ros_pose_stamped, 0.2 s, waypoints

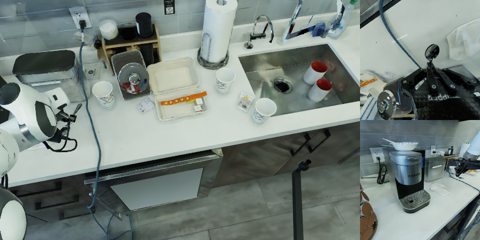R 632 18 107, 31 -11 -94, 38 92 2, 7. Camera 40 -329 962, 51 -9 -85, -18 -98 0
pose: {position: {x: 0.6325, y: 0.0179, z: 0.1074}, orientation: {x: 0.193, y: 0.967, z: -0.022, w: 0.165}}
gripper: {position: 0.0067}

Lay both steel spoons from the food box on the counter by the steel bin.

pose: {position: {x: 0.6752, y: 0.0273, z: 0.0461}, orientation: {x: 0.139, y: 0.973, z: -0.027, w: 0.183}}
gripper: {position: 0.0000}
